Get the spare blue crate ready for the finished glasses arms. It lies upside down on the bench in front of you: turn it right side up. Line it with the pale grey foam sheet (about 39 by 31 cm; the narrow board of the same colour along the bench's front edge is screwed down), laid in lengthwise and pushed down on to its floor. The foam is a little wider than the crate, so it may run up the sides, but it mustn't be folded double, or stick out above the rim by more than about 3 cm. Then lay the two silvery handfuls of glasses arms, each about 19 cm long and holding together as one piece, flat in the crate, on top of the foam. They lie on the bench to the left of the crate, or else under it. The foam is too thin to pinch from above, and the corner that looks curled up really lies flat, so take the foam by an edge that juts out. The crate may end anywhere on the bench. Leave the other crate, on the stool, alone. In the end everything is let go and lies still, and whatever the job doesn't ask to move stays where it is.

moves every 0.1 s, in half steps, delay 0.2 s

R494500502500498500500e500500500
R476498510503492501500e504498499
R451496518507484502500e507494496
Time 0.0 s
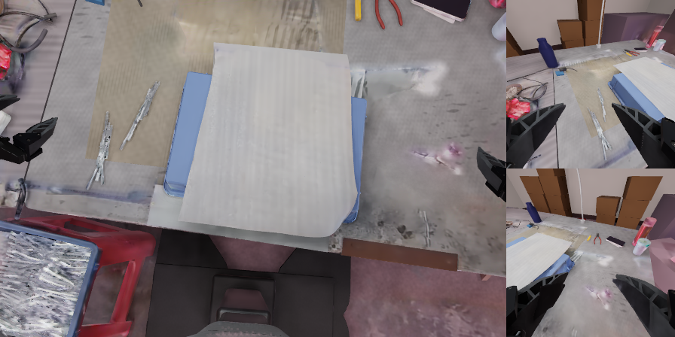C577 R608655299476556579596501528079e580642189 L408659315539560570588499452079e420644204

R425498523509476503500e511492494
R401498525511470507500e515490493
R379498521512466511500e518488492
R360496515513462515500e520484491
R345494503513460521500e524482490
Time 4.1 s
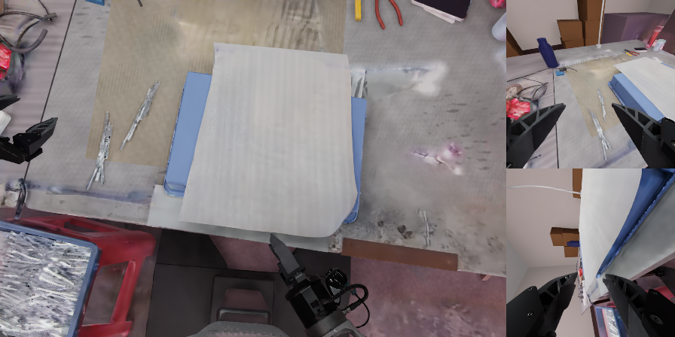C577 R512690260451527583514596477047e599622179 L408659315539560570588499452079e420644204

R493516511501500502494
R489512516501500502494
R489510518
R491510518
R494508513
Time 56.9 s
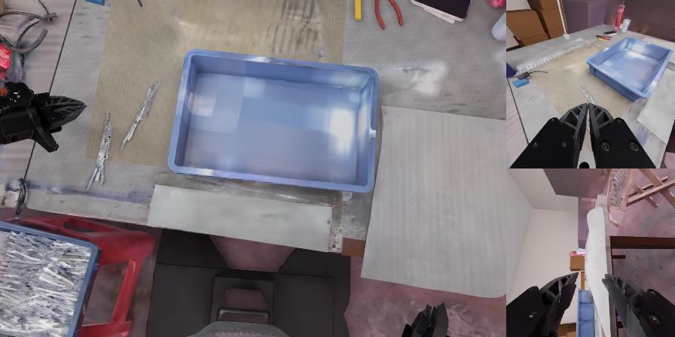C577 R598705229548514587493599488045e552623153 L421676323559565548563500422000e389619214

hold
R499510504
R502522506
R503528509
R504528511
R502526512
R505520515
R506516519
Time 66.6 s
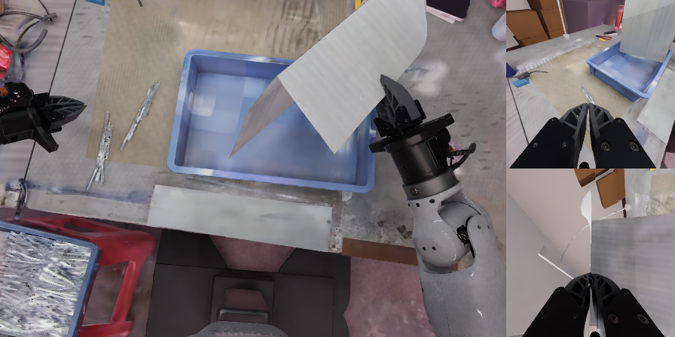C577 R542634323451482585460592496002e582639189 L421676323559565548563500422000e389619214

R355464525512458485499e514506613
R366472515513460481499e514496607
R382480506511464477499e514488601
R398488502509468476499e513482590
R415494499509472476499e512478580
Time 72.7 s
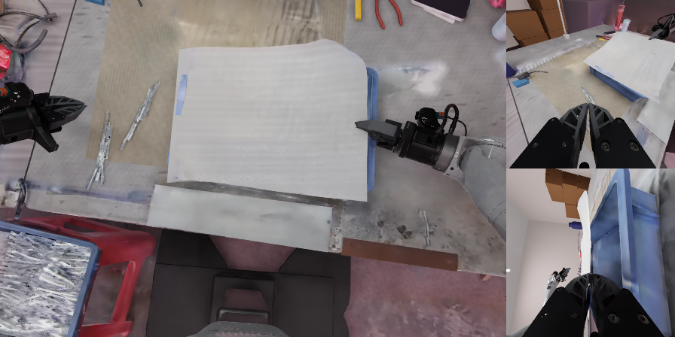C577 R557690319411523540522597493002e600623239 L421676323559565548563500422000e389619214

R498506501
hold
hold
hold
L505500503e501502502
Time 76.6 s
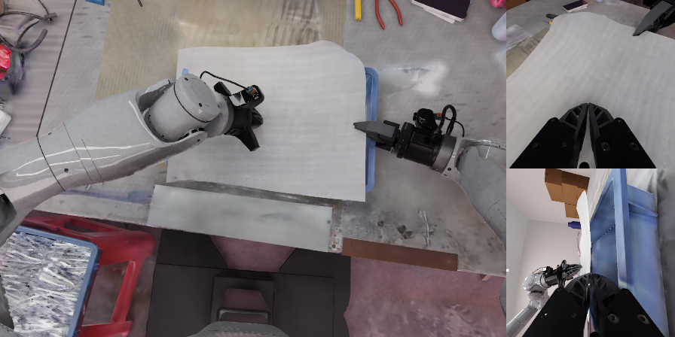C577 R557692319411523540523597494002e599623239 L508695325550582528549500413000e411620265

L499530498
L499534496e506500504
L499530496e506500504
R502496499500500500515 L496524499
R502492499500500500515 L498522501
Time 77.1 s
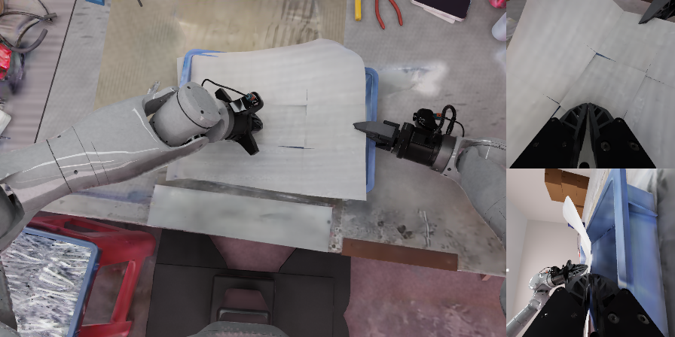C577 R557692319411523540523597494002e599623239 L508701325550582528549500413000e412622265

R513490496500500500511 L499518498
R522490491e515482499 L499514496
R528494489e516482499 L497510497
R523496488 L499510496
R524494490 L499512498
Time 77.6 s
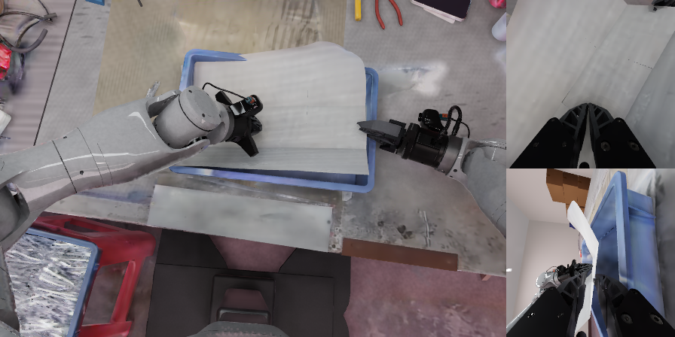C577 R560690318411523540522597494016e601621239 L508704325550582528549500413000e413622265

R526490489 L499514498
R528490489 L497516497
R528490489 L499516496
R528492489 L499516498
R518494492 L499510498
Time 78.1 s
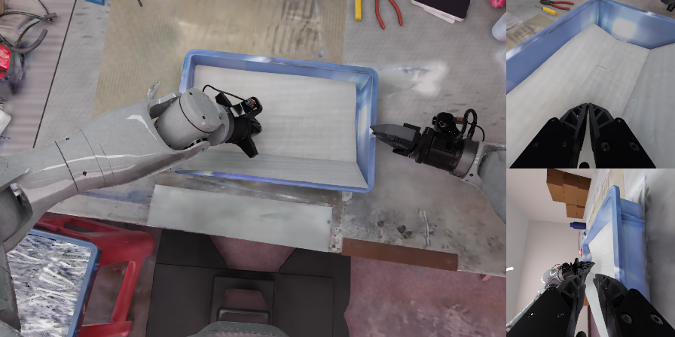C577 R566687315411523540522597494016e604619237 L507707325550582528549500413000e414623265

R516490492499502498529 L499510498
R516482492499500498529 L499512498
R520478489498500501517 L499516496
R518476492 L499516496
R519476494 L499514496
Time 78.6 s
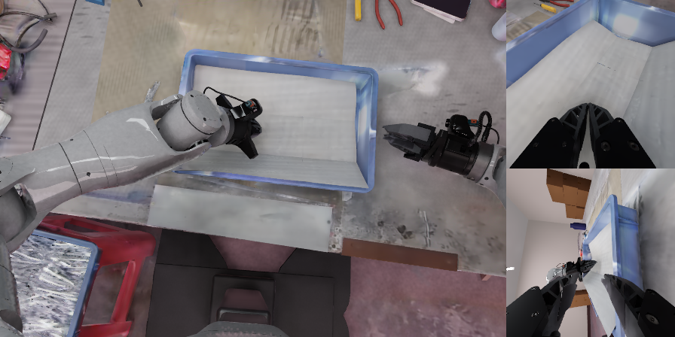C577 R571684313411524539523597493045e607616235 L508709325550582528549500413000e415624265

R517474494 L499514498
R517476494 L499514498
R515480495e514476497 L499512496
R511480496500500500534e512476498 L499510496
R509482495499498498534 L499508498
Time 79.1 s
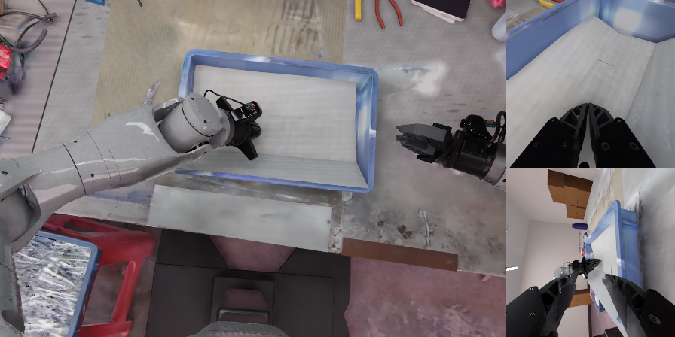C577 R575678312411523540522597493045e610612232 L508712325550582528549500413000e416624265

R508480497500500500520 L499508498
R505482496 L499506498
R506482498 L499506496
R506484498 L499506498
R506486500 L499508498
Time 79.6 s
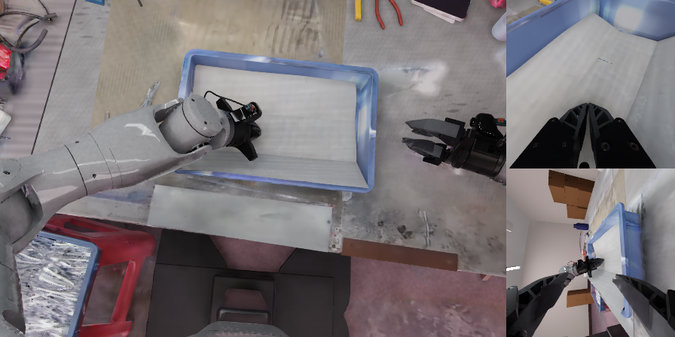C577 R577674310411524539523597493078e613608231 L508712325550582528549500413000e416625265

R504486499 L499506498
R504486501 L499506496
R504488501 L499506496
R504490499 L499506496
R504490499 L499506498
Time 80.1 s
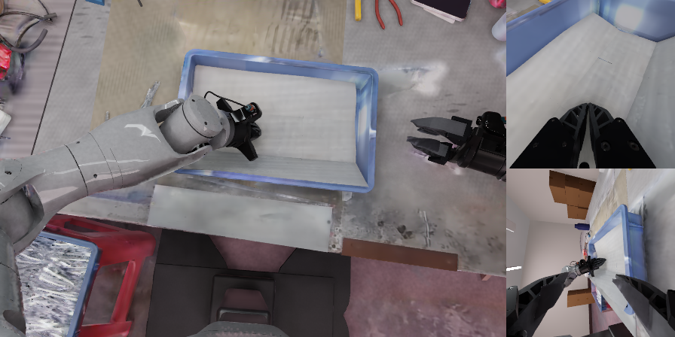C577 R578671310411524539523597493078e614605230 L508713325550582528549500413000e416625265

R504488499e505484503 L499506498
R504488501e505482503 L499504498
R504490499 L499504498
R502490499
R503492497
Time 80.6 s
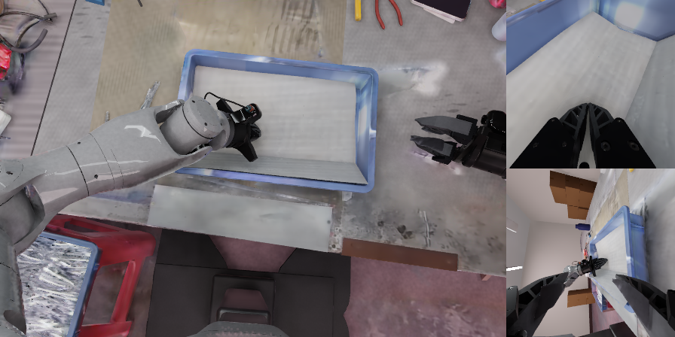C577 R578669310411524540523597493078e615603230 L507714325550582528549500413000e417625265

R504490499 L499504498
R504492499 L499504498
R502494499 L499504498
L499504498
L497504499
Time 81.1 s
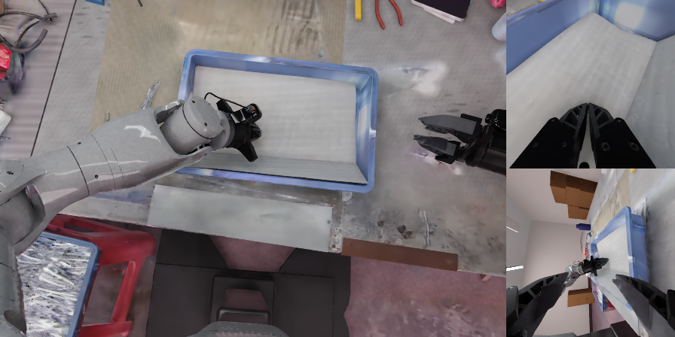C577 R579667310411524539523597493078e615602229 L508714325550582528549500413000e416625265

L497504499
L497504499
L497504499
L497504499
L497504499
L497504499
L497504499
L497504499
L497504499
L497504499
L497492499500500500540
L497480499500500500540
L498476501500500500534
L503480508502500499514
L501488508
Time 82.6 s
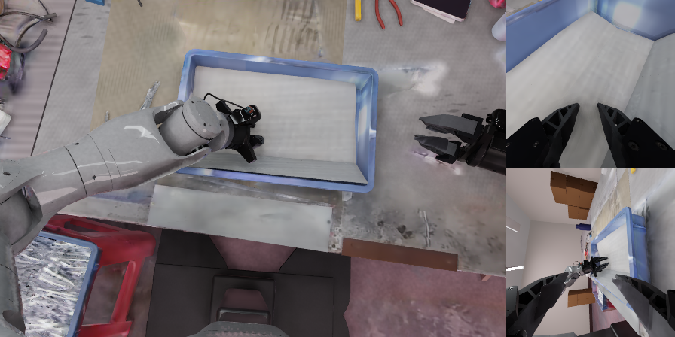C577 R579667310411524540523597493078e616602229 L507712324550582527548500412041e416625265

L500492506
L500492506
L500492506
L500494506
L500494506
L499496504
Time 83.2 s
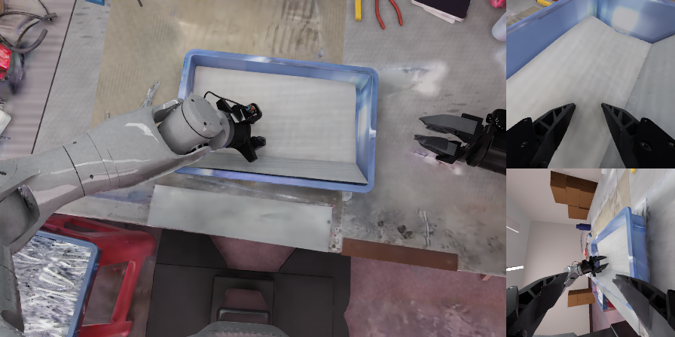C577 R579667310411524540523597493078e616602229 L508711324550582528548500412044e415624265

hold
hold
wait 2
L487492506499494498500e491496497
L448472521497482497500e464484487
L401444539497470497500e434466473
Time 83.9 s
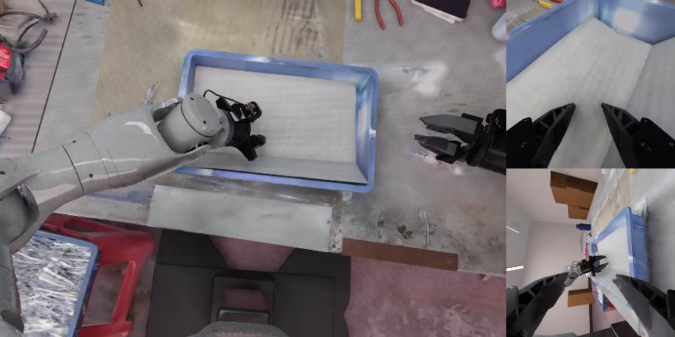C577 R579667310411524540523597493078e616602229 L507710325550582528550500413044e412622264

L365420545499460496500e415448459
L350402537499458498500e408436446
L352394524500460500500e415430440
L373396511500466500500e427430440
L404416496501476502500e447440448
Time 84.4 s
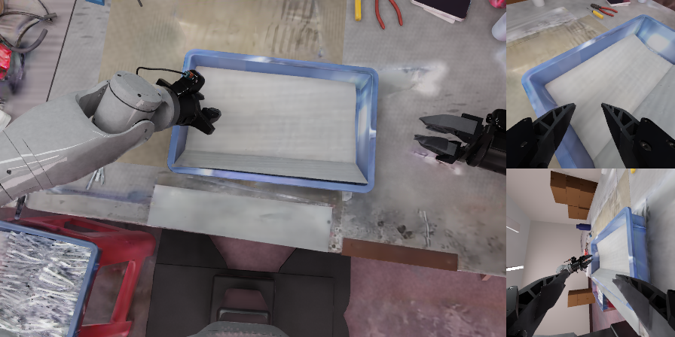C577 R579667310411524540523597493078e616602229 L477692334541582541574496433044e397613256

L443446494503488501500e470462466
L482478496e489486487
L499498496
L501504497
L501504497
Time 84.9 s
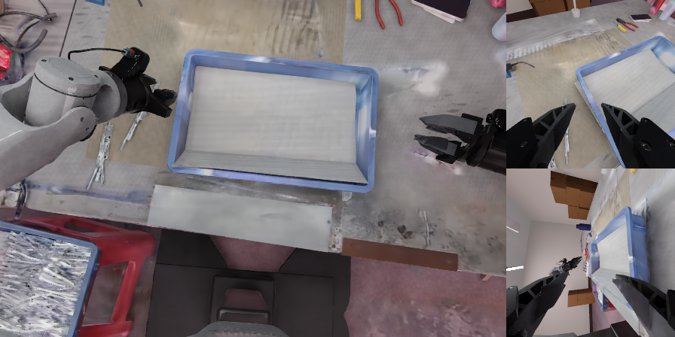C577 R579667310411524540523597493078e616602229 L459677334534581547583497445044e386601246

L501504497
hold
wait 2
L489518504500494500500e502506499
L458564514500484500500e506516498
L421616516498476501500e509528495
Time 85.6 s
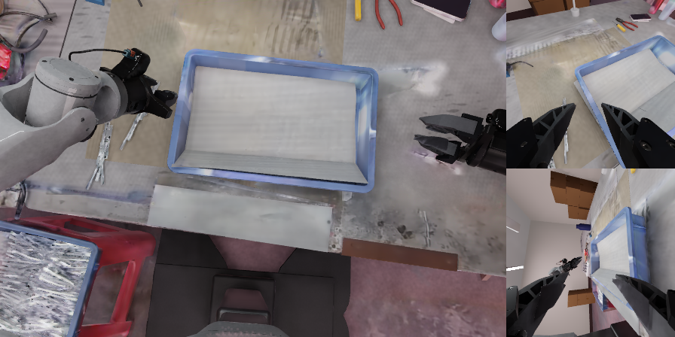C577 R579667310411524540523597493078e616602229 L459679334534581547584497446044e387603246

L393648502497474505500e510534492
L392640487498476507500e509532489
L422598482498484507500e506522492
L464544487499494504500e503508495
L492510496
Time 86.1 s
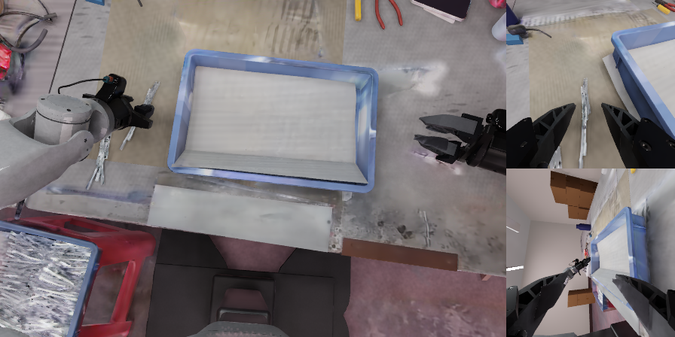C577 R579667310411524540523597493078e616602229 L437707335521582553593499463044e388608245

hold
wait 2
L500506500
L502510499
L502512499
L502512499
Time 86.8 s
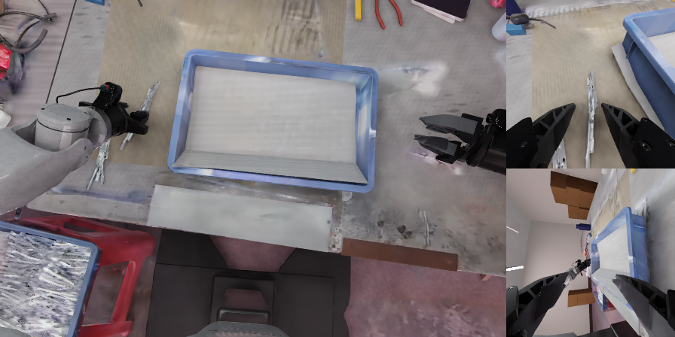C577 R579667310411524540523597493078e616602229 L437709335521582554593500464044e389610245

L502512499
L501510497
L501510497
L502510499
L502510499
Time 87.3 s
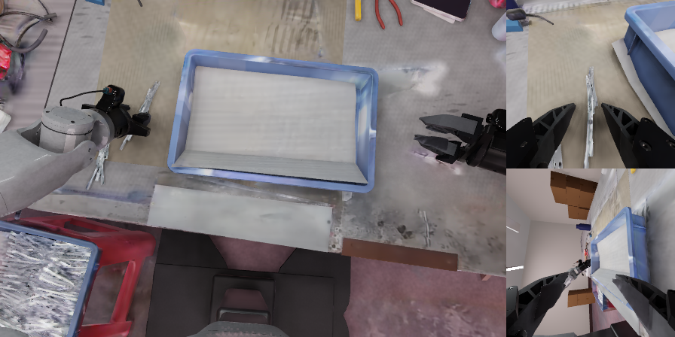C577 R579667310411524540523597493078e616602229 L437712335521582554593500464044e390611245

L502510499
L501510497
L501510497
L502510499
L502510499
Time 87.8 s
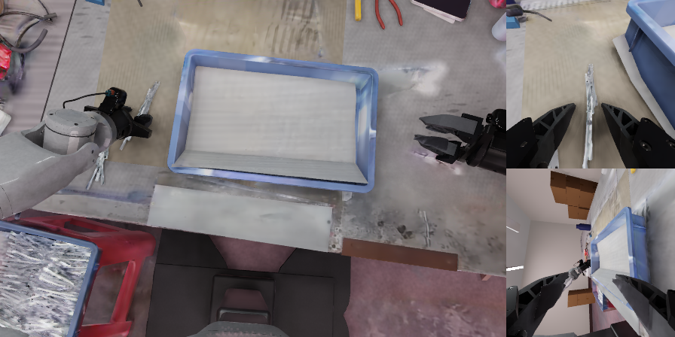C577 R579667310411524540523597493078e616602229 L437714335521582554593500464044e391612246

L502506499500500500460
L499502498500500500460
L499502498500500500471
L499502498500500500481
L499502498498500501481
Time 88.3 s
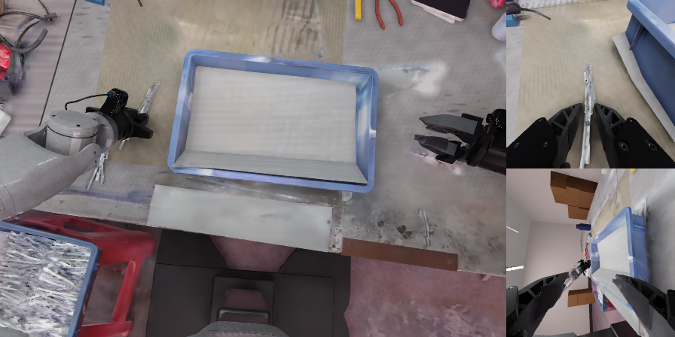C577 R579667310411524540523597493078e616602229 L437715335521582554593500464020e391613246

L499502498498500501481
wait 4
L499490498
L501478497
L503468501
L505460509504502499490
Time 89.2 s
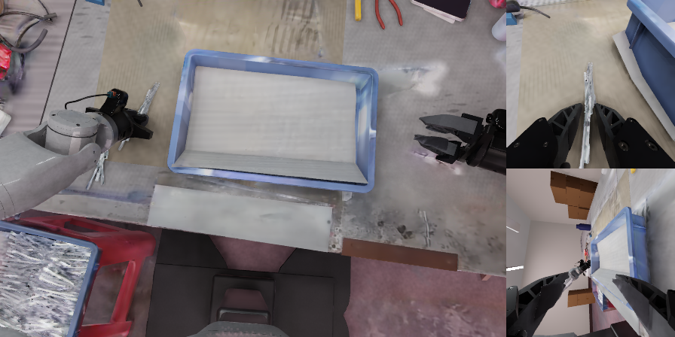C577 R579667310411524540523597493078e616602229 L437715334520583553593500464020e391612246

L504468511
L505470509
L509466508502504499490
L509462509
L511460509504504499490
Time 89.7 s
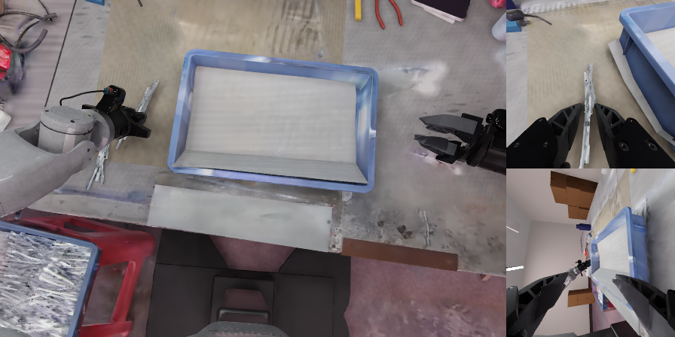C577 R579667310411524540523597493078e616602229 L438708333521583552592500462020e389609244

L511462507
L509462509504504499490
L511462509
L507472508
L511472507502504499490
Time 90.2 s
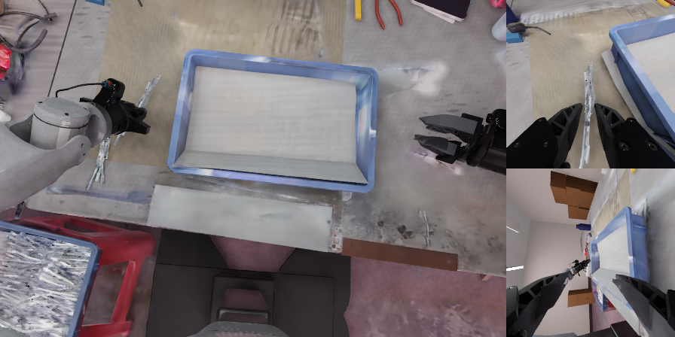C577 R579667310411524540523597493078e616602229 L440701333523583551591500459020e387606244

L513468506502508499490
L518462509503508497490
L518464509504506499490
L518464509504508499490
L517464507504508499490
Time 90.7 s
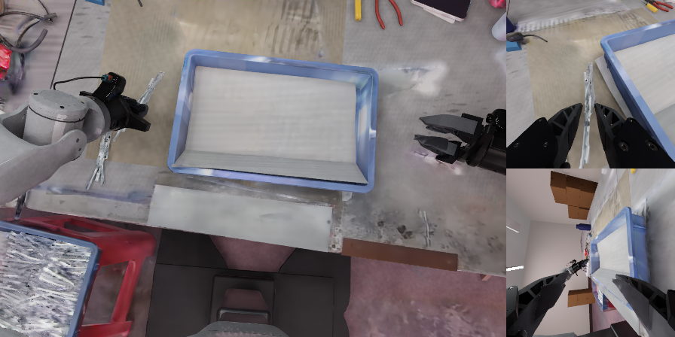C577 R579667310411524540523597493078e616602229 L443696333526583550589500455020e386603243

L515464508504506499490
L517466507504506499490
L519468506502508499490
L523470507502510499490
L524468509504510499490
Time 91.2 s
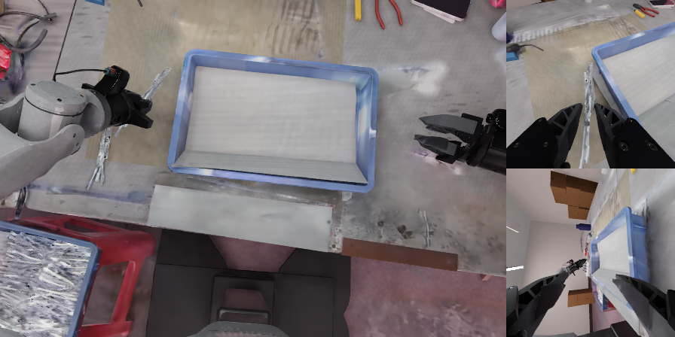C577 R579667310411524540523597493078e616602229 L447690333529583548586499449020e385602243

L525468506504512499490
L525470506504512499490
L525470506504510499490
L525468506504510499490
L523472507504508499490
